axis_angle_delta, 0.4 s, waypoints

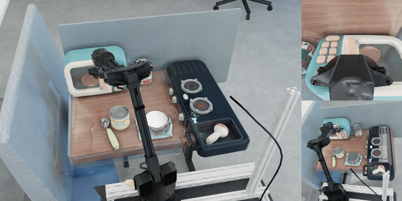R 472 104 109, 50 1 -87, -2 100 -1, 37. Camera -401 85 763, 73 -13 -67, -18 -98 0

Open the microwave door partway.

position: 0.0 0.0 0.0; rotation: -0.93 0.23 0.28 0.2; gripper: 0.0
